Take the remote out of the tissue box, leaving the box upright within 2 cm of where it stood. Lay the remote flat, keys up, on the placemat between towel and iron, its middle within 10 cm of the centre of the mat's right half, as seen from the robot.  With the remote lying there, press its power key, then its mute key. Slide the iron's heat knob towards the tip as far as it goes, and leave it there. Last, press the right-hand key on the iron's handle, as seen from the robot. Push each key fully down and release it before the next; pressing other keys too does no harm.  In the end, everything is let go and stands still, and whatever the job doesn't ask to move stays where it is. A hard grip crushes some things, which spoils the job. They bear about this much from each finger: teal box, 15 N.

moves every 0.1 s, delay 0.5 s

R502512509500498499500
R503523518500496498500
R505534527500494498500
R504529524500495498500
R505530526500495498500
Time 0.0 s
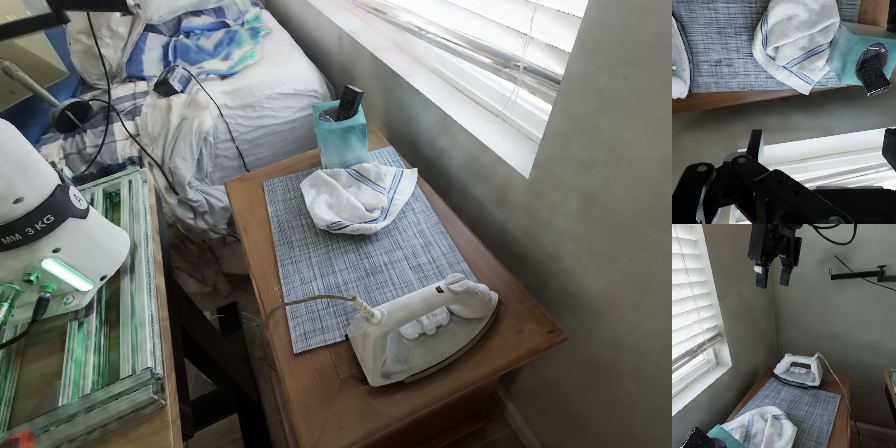C548 R477526374522597513473494596087e355443319

R506531528500494498500
R506534531500494498500
R504527525500495498500
R505529526500495498500
R506530527501495498500
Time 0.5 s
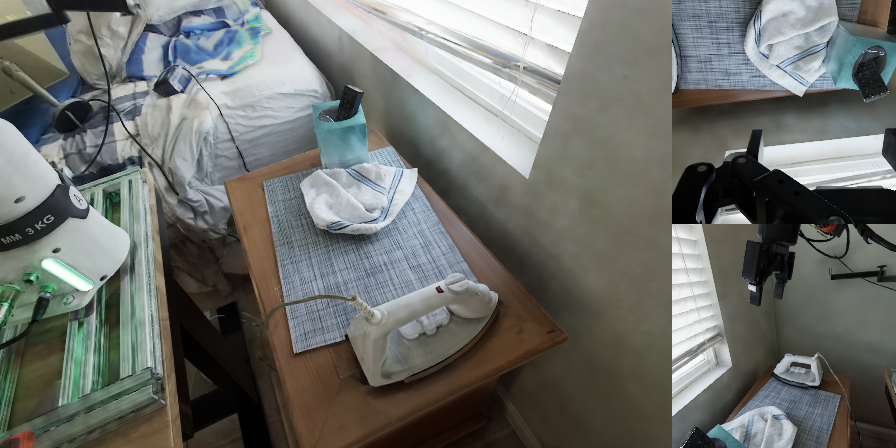C548 R478534379523596513468495595087e359441321

R506534531501494498500
R504527524500496498500
R505529526500495498500
R506531527500495497500
R508534531500494497500
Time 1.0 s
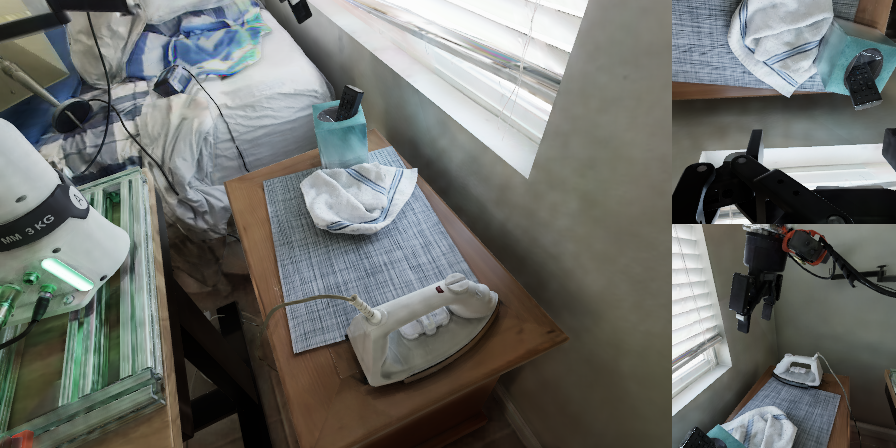C548 R479545388525596514461497592087e369438326

R507527524500496498500
R508529526500496498500
R510530528500496498500
R512534532500495497500
R511527525500496498500
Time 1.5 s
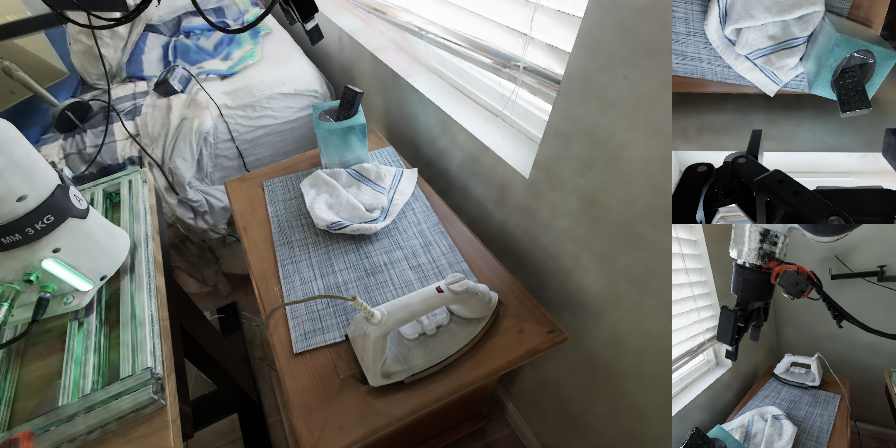C548 R480558398526595516454498589087e381436333

R511529526500496498500
R512530528500496498500
R512532530501496498500
R511527526502497499500
R512525524502498499500
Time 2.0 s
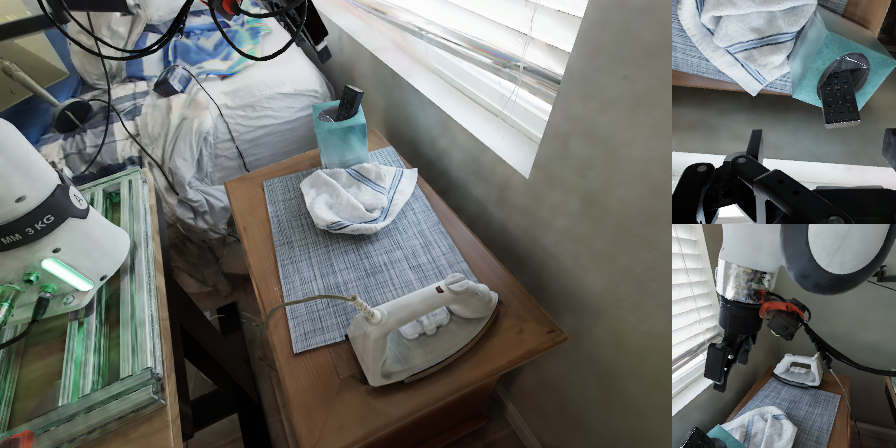C548 R481569407528595517447500585087e395437341

R512522521501498499500
R510519521501498498500
R508516519
R508513517501498498500
R508510514
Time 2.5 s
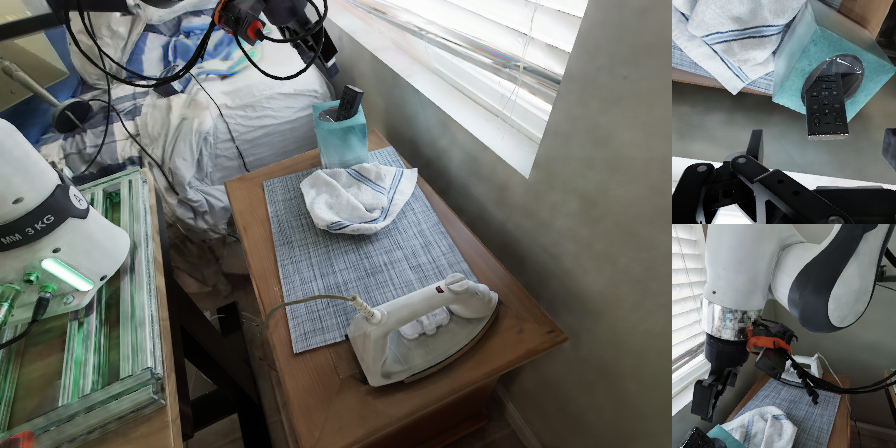C548 R482579414529594518443502582087e408441346

R507507513
R507506511
R506506511501499498500
R506506511
R505505509
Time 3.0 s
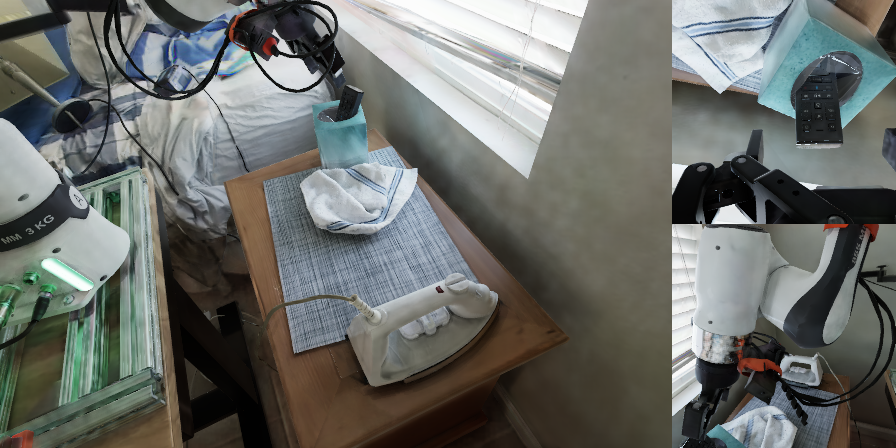C548 R483586419529594519440502580087e417445351

R505503507
R505500505
R505499504
R504498504
R503499503
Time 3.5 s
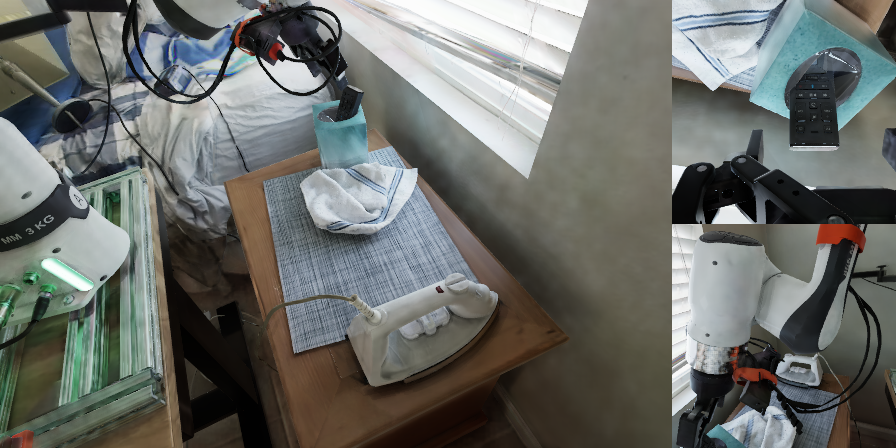C548 R484589422529594519439503579087e419447354

R502499503
hold
hold
hold
hold
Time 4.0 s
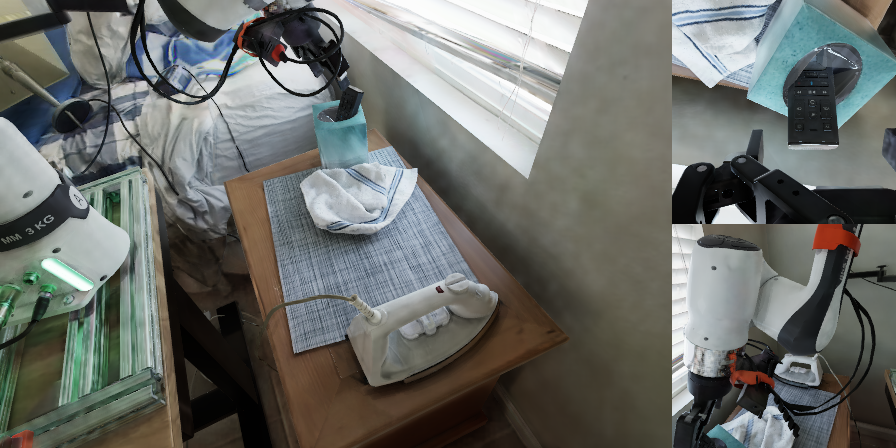C548 R485589423530593520439503579087e420448355

hold
R503512502501499500485
R507521503501499500485
R509527504501499500488
R510528506
R509523507
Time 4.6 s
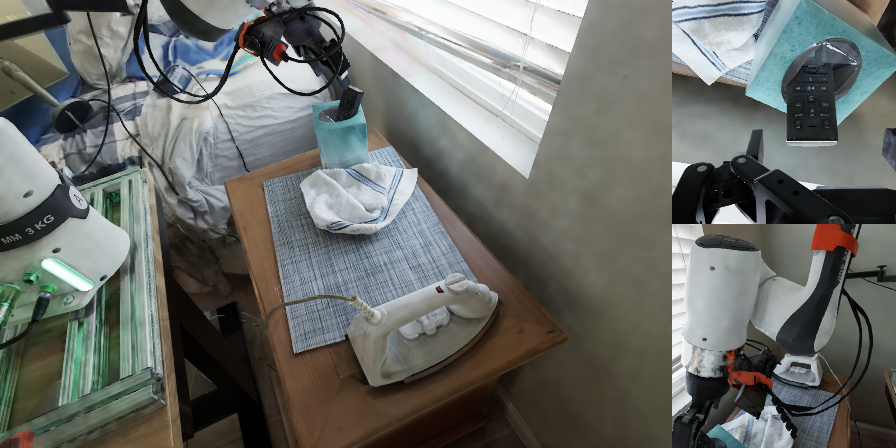C548 R485589424530593520439503579087e421448356

R508518508501500499491
R507514507501500499491
R506511506500500499492
R506510506
R506510505
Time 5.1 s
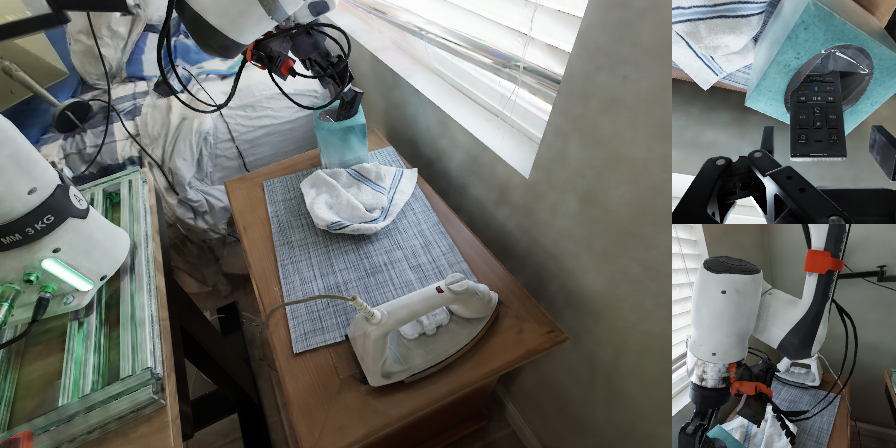C548 R487597424530593521438502579072e424452362

R505509504
R505508503
R503506503
R502503503
R502501502
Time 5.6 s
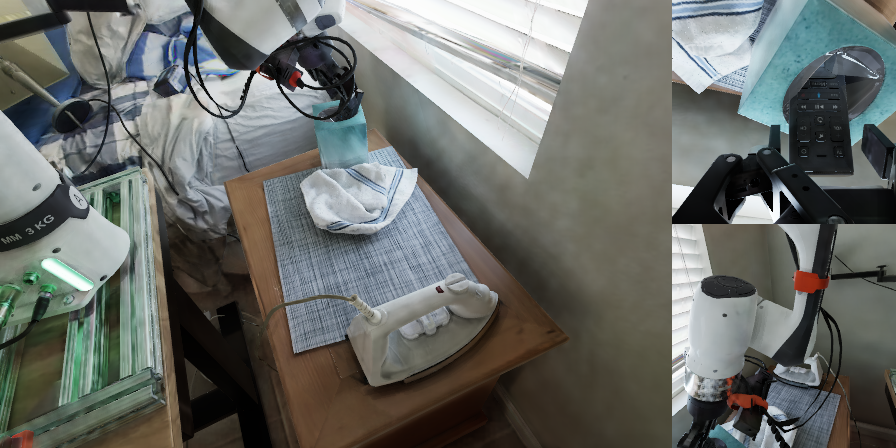C548 R489601426531593521438503579062e426457368

R501500502
hold
hold
R501499501501500500460
R501499500501500500460
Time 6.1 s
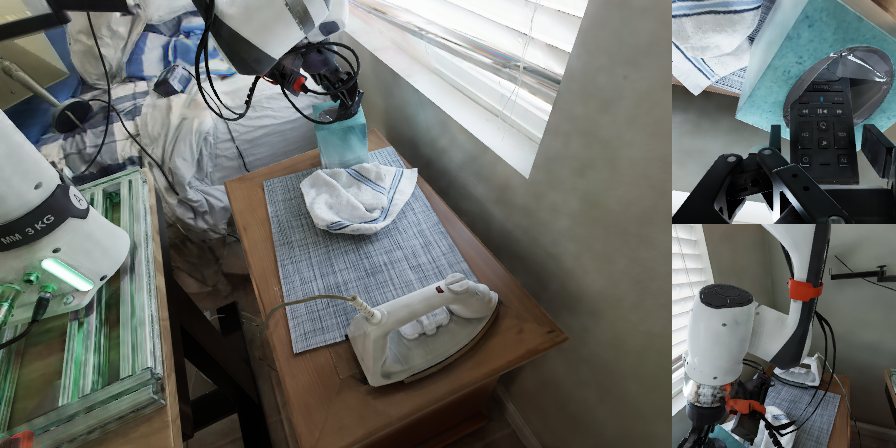C548 R489603426531593521438503579062e426459370

R501500500500500500460
R500500500500500500460
R500500500500500500460
R500500500500500500460
R501488502
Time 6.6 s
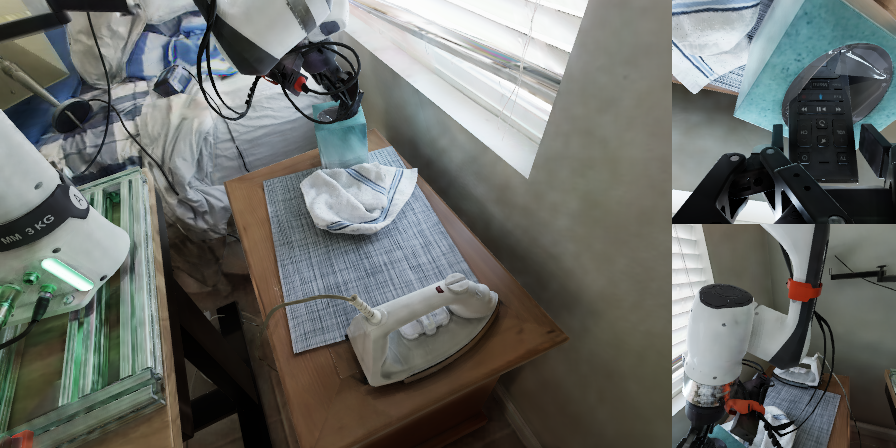C548 R490603427531593522438502579050e426459371

R502476503
R503464504
R503453499
R503445496
R503442495497499499490
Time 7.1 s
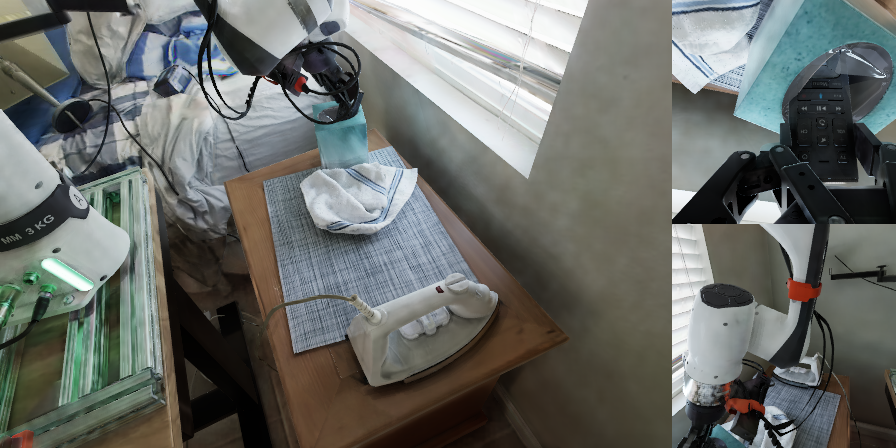C548 R490603427531593522438502579049e426459370

R505440496496499500490
R507439498496499500490
R508440499496498500490
R509441500496498500490
R505458496496498500490
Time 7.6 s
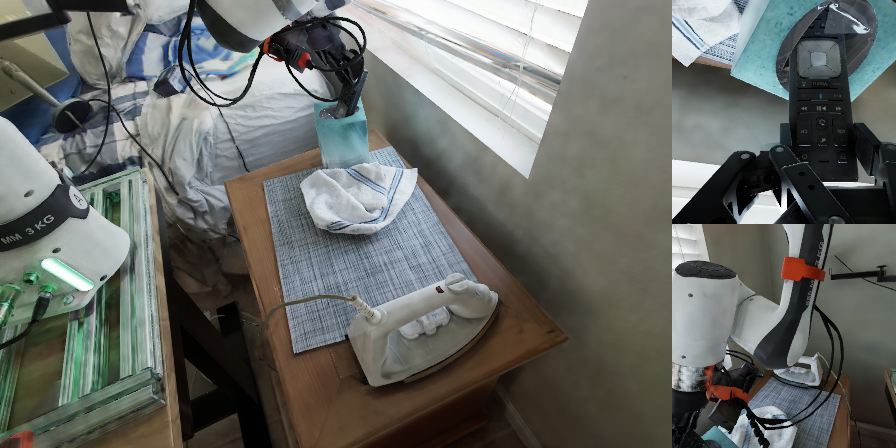C548 R494591433531592525439499579049e427453360

R500474493496498500490
R496489491497498501490
R494496490497498502490
R494498490497499502490
R494498490497499501490
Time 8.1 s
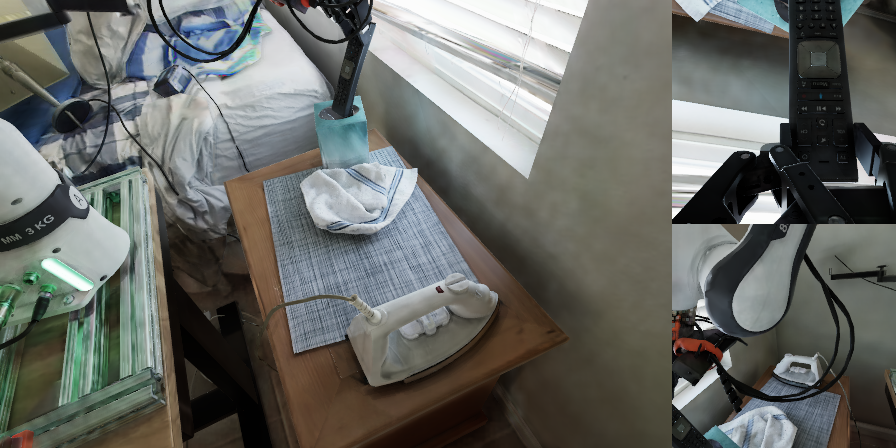C548 R499572437532592524440500580049e421447352

R494497492
R495496493
R496496495
R498496497
R499498498
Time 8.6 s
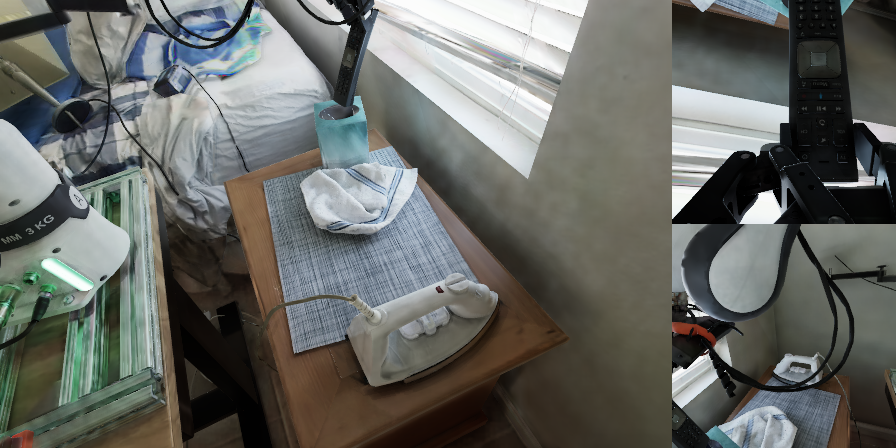C548 R500568437531592523439501579049e419446350

hold
hold
R501501501
R502501502
R502501502
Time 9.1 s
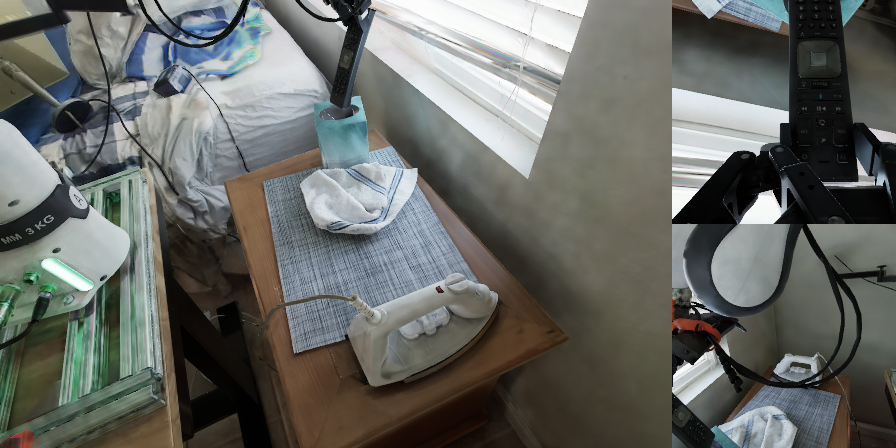C548 R498567435531592522438502579049e417445350

R502501502
R502501502
R502501502
R502501502
R501502486497501506490
R501504471494502511490
R501503468493502512490
R501500462492502513490
R498499459492503515490
R497498464493502513490
R498500463492502513490
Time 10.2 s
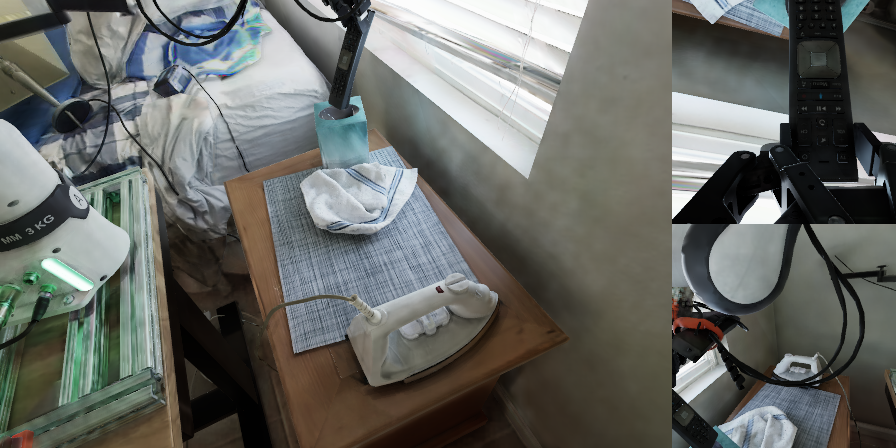C548 R498569431527594519440501580049e417444349

R497503460492502514490
R497504464493502513490
R499508463493503513490
R500513461493503514490
R501517463493503514490
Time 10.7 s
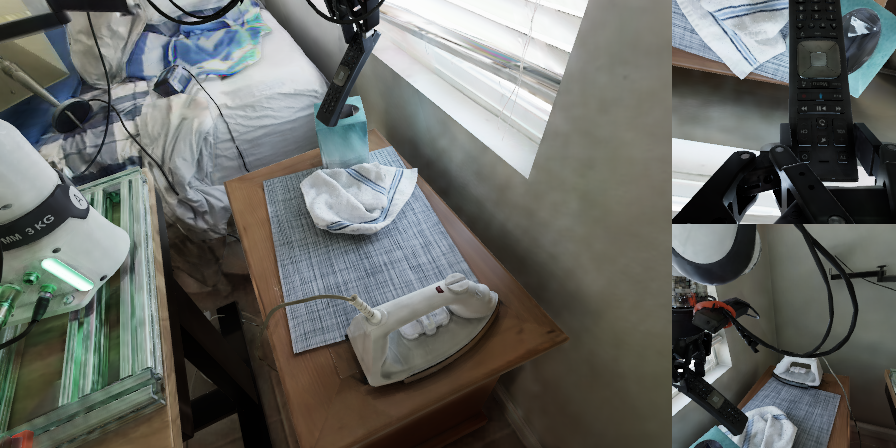C548 R499570418511599509443499582049e417444346

R503522463494503514490
R504526463494503514490
R504528462494503514490
R505530461493503514490
R505530460492503513490
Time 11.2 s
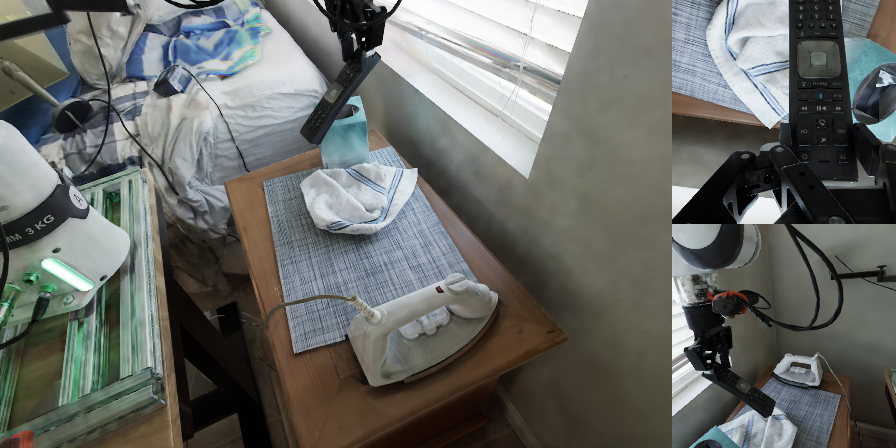C548 R497573400493600497446499584049e420445343

R506530459492502513490
R507522470493501509490
R508523469493500508490
R507525466493500509490
R507529460492501510490
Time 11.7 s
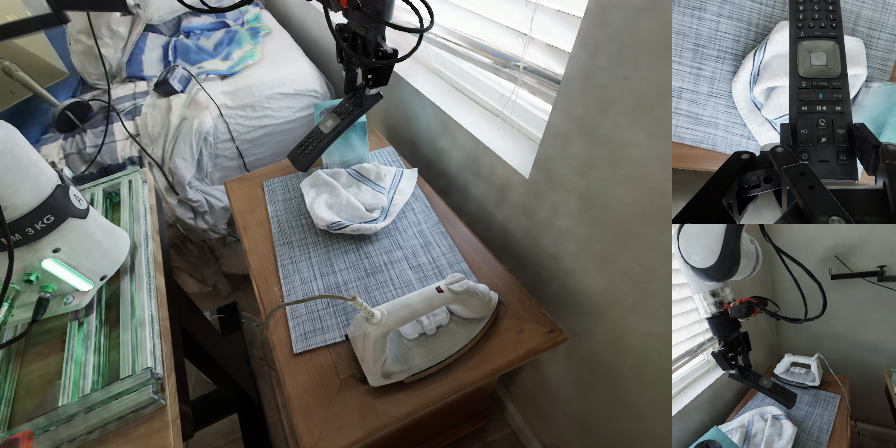C548 R496581387477597491450496587049e427448342

R507533457491501510490
R507536456491501510490
R507538457492501510490
R507539459492500510490
R507539459492500510490
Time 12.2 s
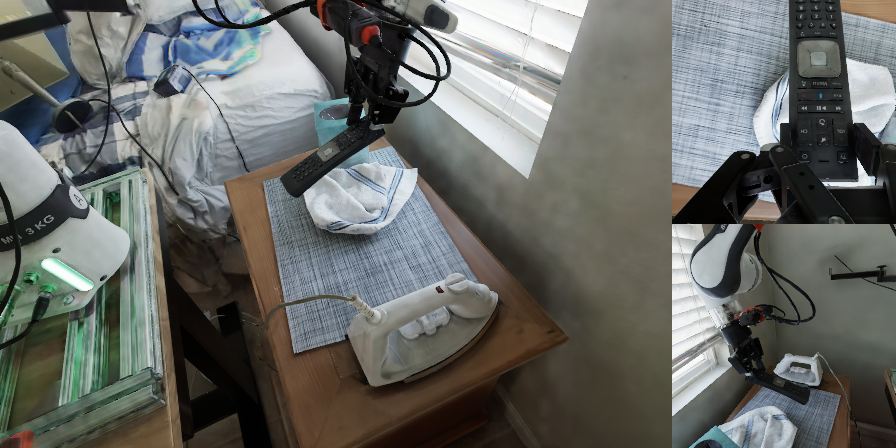C548 R496590374463592486454495589049e437455340

R507540459492500509490
R507529470493500506490
R506530470493499506490
R506530468493499507490
R506534463493499508490
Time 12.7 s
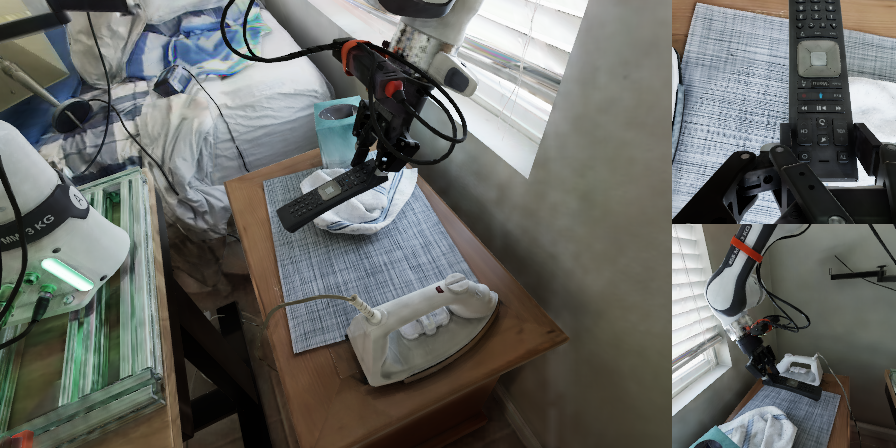C548 R496601361452586481457496590049e445463339

R506540466493499507490
R506543472494499505490
R505541479494499504490
R505534484495498503490
R505528487495498502490
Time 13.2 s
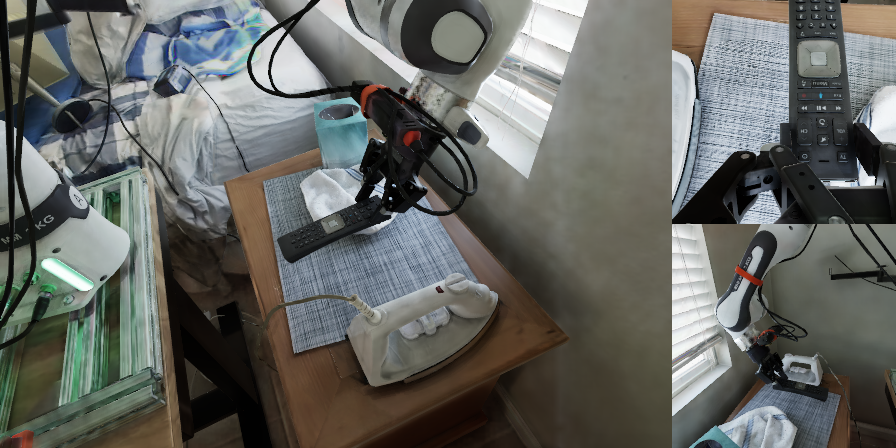C548 R496612350443579478459496591049e454474337

R506522489495497501490
R505519489495497500490
R505516489495497500490
R505515490495497499490
R505516490495497499490
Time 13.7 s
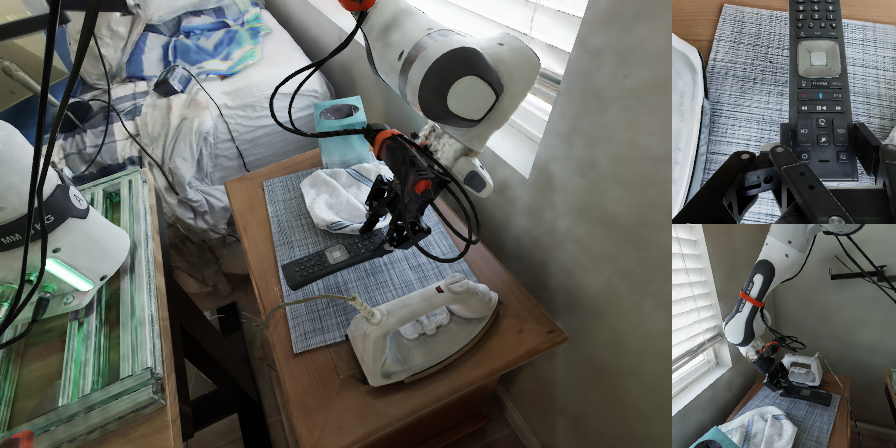C548 R496624345439576478461496592049e460484337

R504516490495497499490
R504516490495497499490
R505514490495497499490
R505512490495497499490
R505510490495497498490
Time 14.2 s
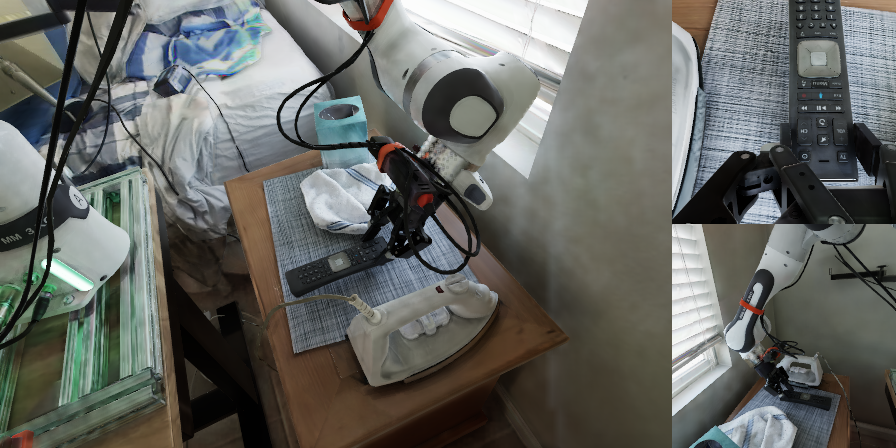C548 R497629345438575478461495592049e462489337

R505508490495497498490
R504507490495497498490
R504507490495497498490
R503507492496498499490
R502506496497499499490
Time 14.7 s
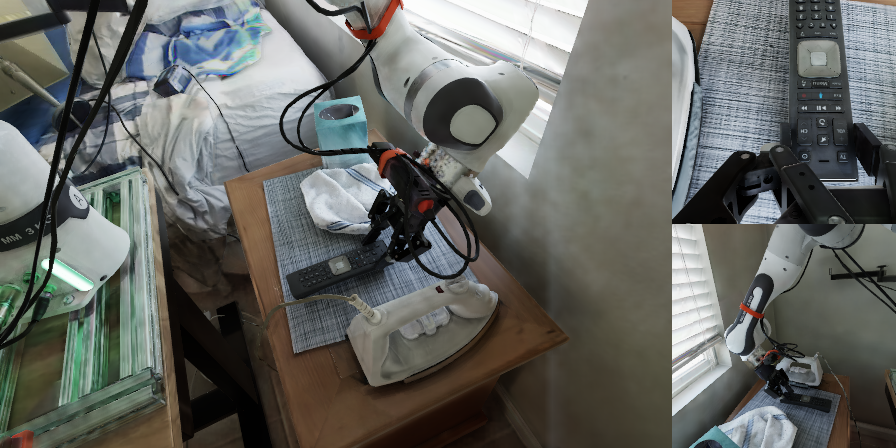C548 R497632345438575478461495592049e462491337

R502504498
hold
hold
hold
hold
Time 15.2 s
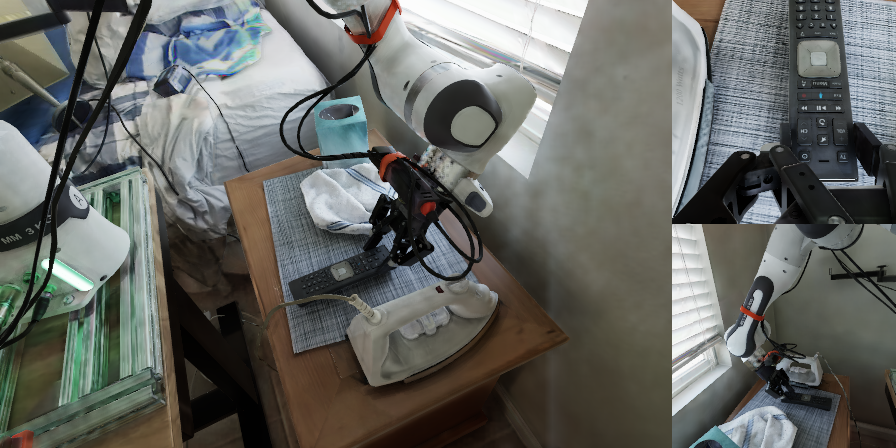C548 R497633343439575474459498591049e463491338

R499498500
R498499500
R498499500
R498499500
R498499500
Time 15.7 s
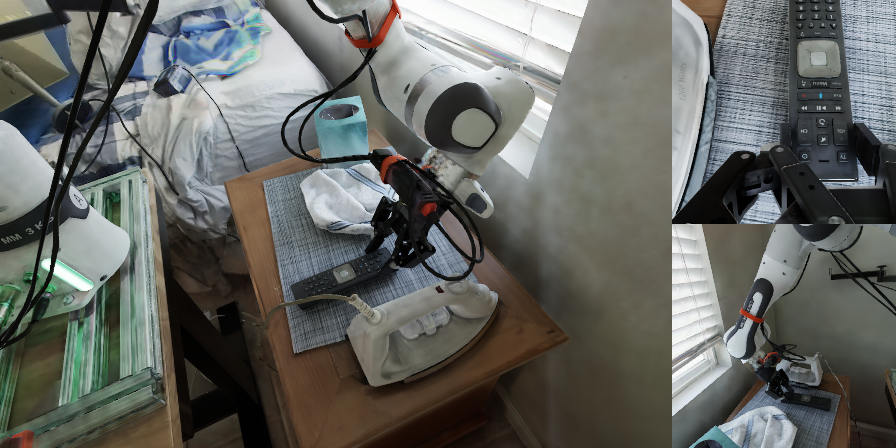C548 R498634342440575473459500591049e463492338

R498499500
R498498500501500500516
R498498500501500500516
R498498500501500500516
R499498500501500500511
R499487500504500493500
R500477501507500485500
R500470500509500480500
R498466499510500477500
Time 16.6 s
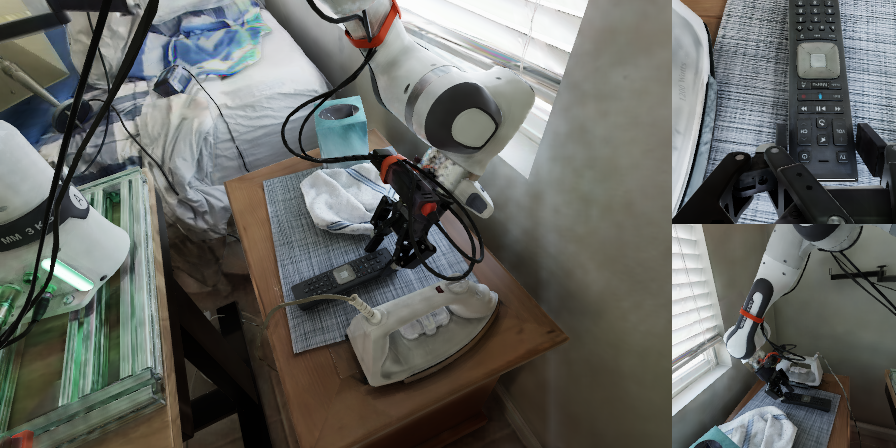C548 R498634342440575473459500591059e463492338

R498472497510500476500
R498480497510500476500
R498487497510500476460
R500491498510500477460
R499493499507500483460
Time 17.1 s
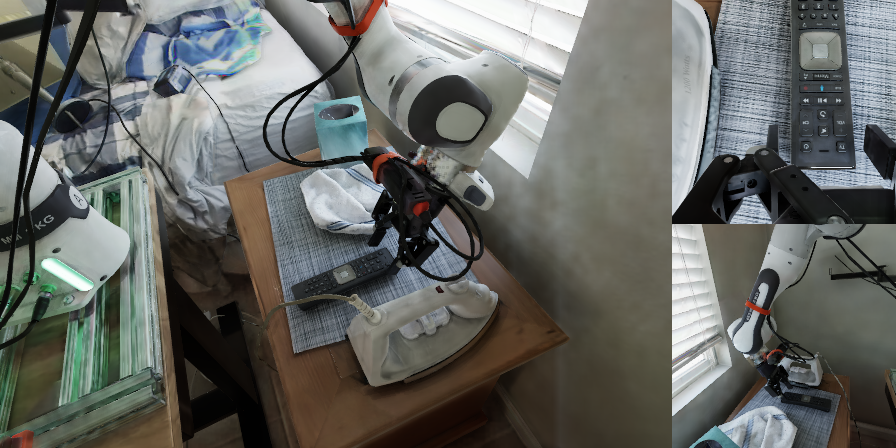C548 R501631343451584478459500591065e459484336

R501493498507501483460
R506493498507501481460
R506493497505500485467
R502494496503500491477
R502494497501500495487
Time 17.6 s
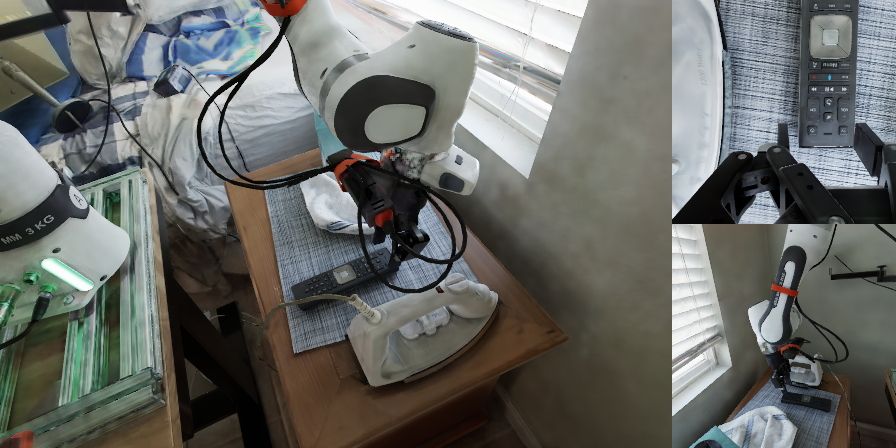C548 R503626342479597491459499591047e451468330

R503494498
R504495498
R504495498
R503496498
R502498498
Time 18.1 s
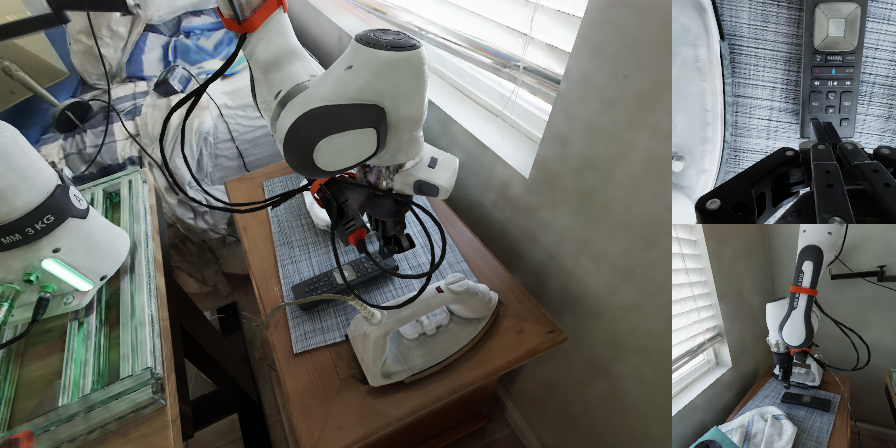C548 R503626341496600499459499591000e448465327

hold
hold
hold
hold
hold
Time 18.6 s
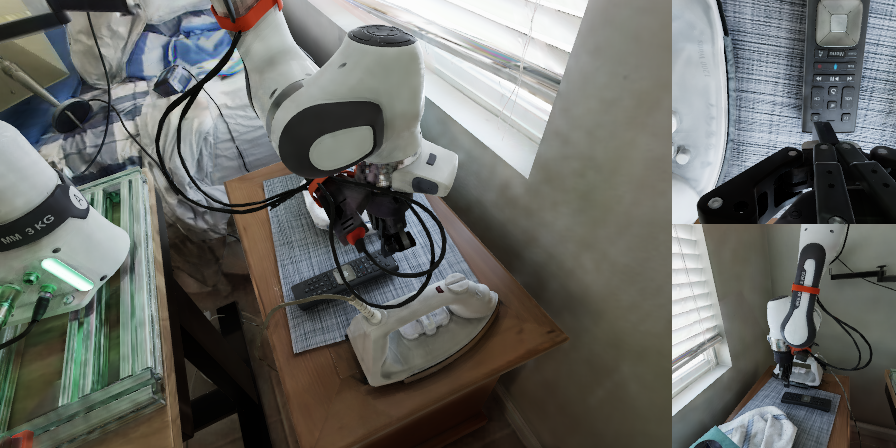C548 R504624341498600499459500591000e447464327

R500508501
R499513500
R499517500
R500520501
R501520501
R502519501
R504519501
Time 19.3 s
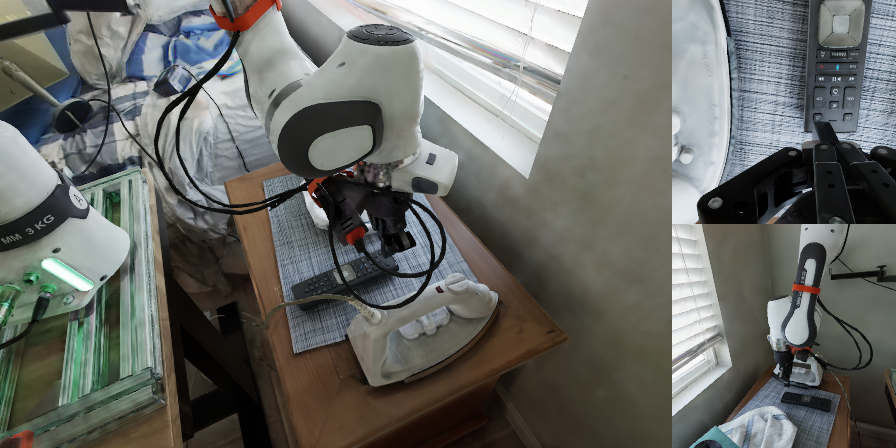C548 R504624341498600499459500591000e447464328

R505518501
R506519501
R506516501
R507514501
R507512501
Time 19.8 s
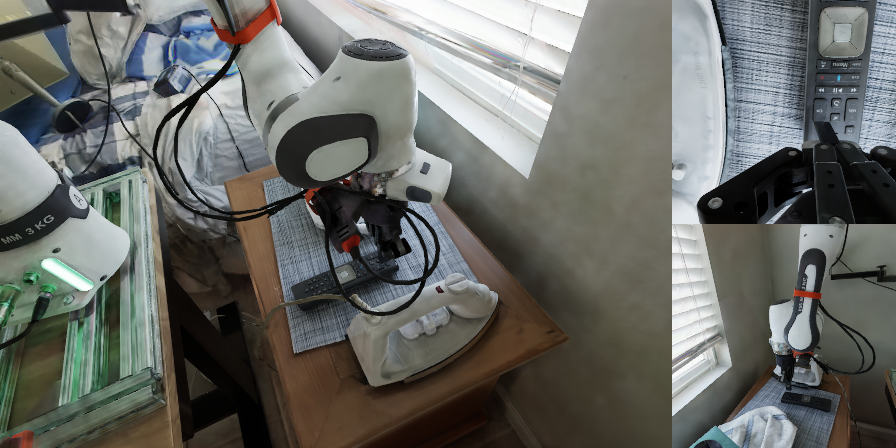C548 R502628340498600499459500591000e449466328

R507510501
R506509501
R505509501
R504509501
R503507501
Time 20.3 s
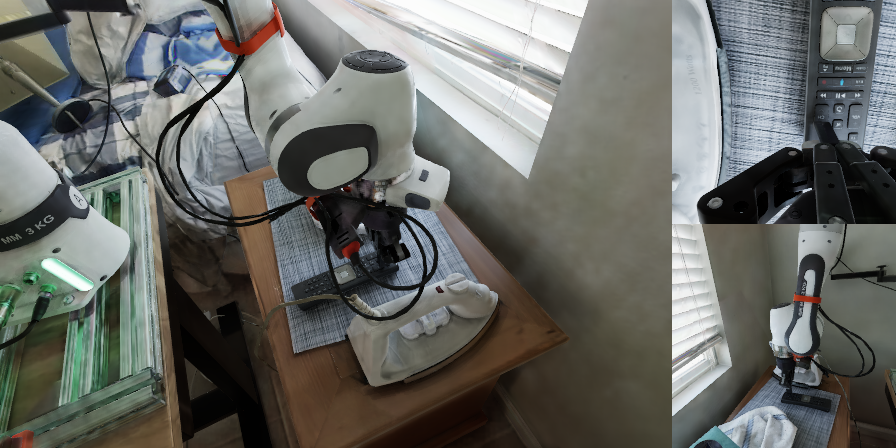C548 R502631340498600499459500591000e451468329

R502504500
R501503500
R500503500
R500503500
R499503500
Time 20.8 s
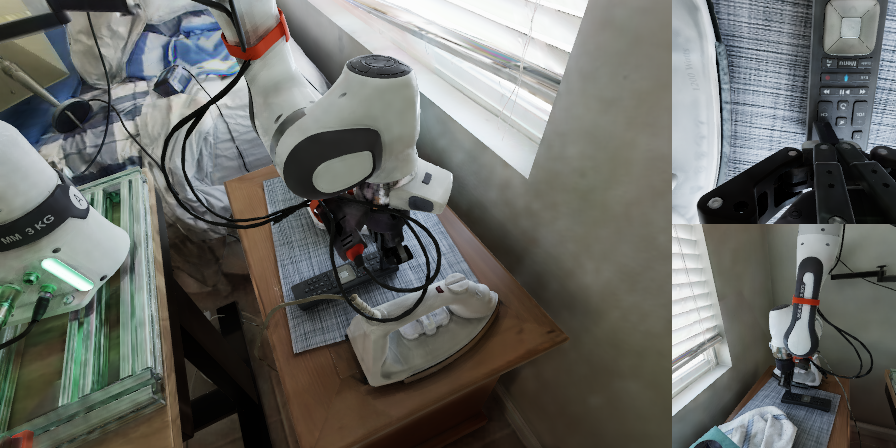C548 R503632341498600499459500591000e452470329

R499503500
R499503500
R499503500
R499503500
R499503500
R499503500
R499487500
R500471501
R498471501
R494473502
R481480503
R471487505
R467490507
R474494506
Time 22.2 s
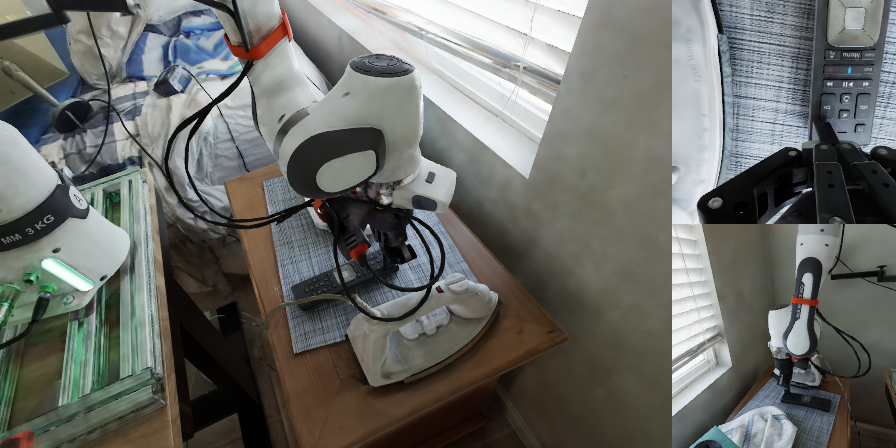C548 R505631341500600499459501591000e451469329

R482495503
R489496500
R494497498
R496500498
R498502498
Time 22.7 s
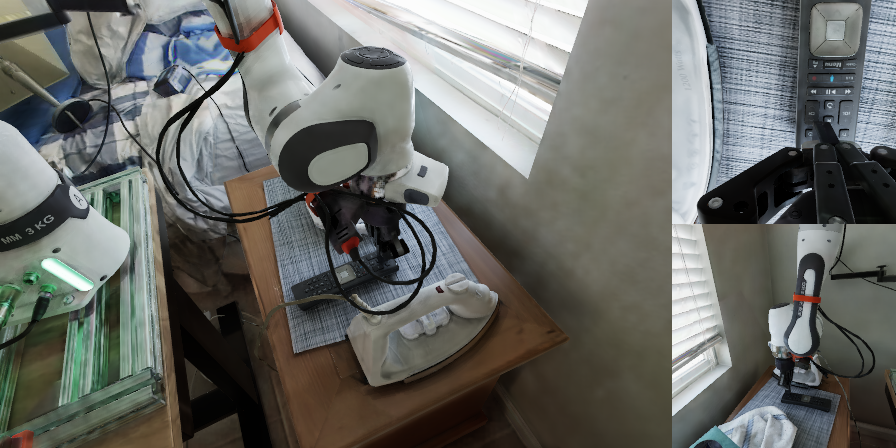C548 R500631343498600499459500591000e450468330

R499503499
R500504499
R500504499
R500503499
R500503499
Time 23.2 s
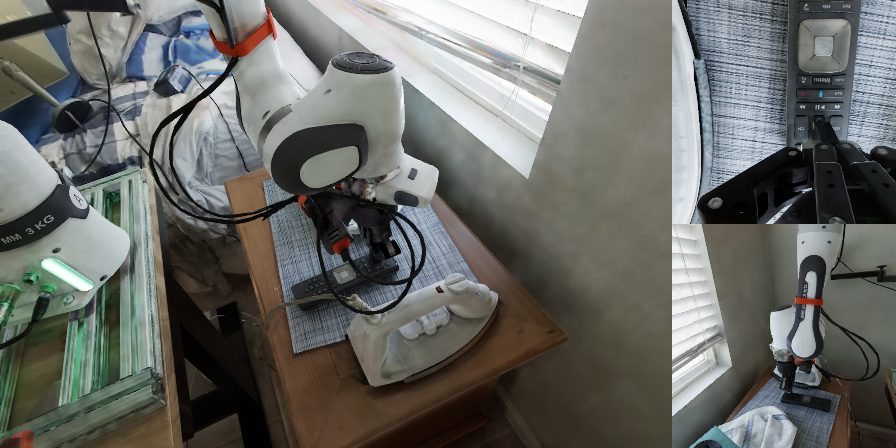C548 R499632343498600499459500591000e451468331

R500503499
R500503499
R500503499
R500503499
R499503499
R499503499
R499503499
R499503499
R499503499
R499503499
R499492499
R499481499
R500467498494499498500
R499454497488499495500
R500453493481500493500
R497456491478500492500
R496464489477501491500
R497473485477501491500
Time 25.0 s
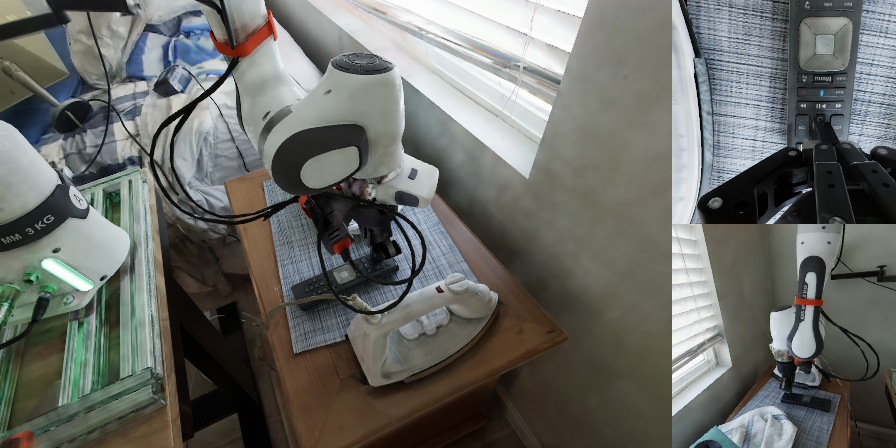C548 R499631343499600499459501591000e450468333

R498479480477502491500
R500485477477502491500
R501491477478502492500
R501494478480502493500
R502496480482502494500
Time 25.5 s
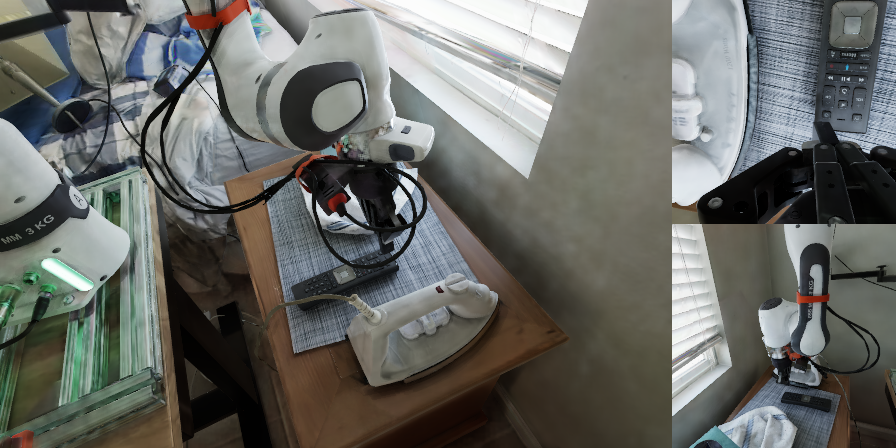C548 R504621340511596476459527587000e442463352

R501497484488502496500
R501498485489502497500
R500497484489502497500
R499496483489502496500
R499496485488502496500
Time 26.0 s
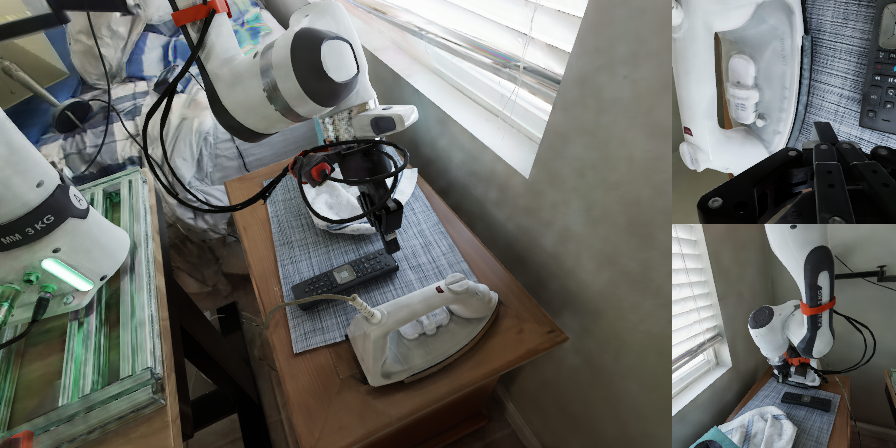C548 R506615335523583450464555575000e433467375

R497497487490502497500
R495498490493502499500
R494498491495502500500
R493498491497503501500
R492498491498503501500
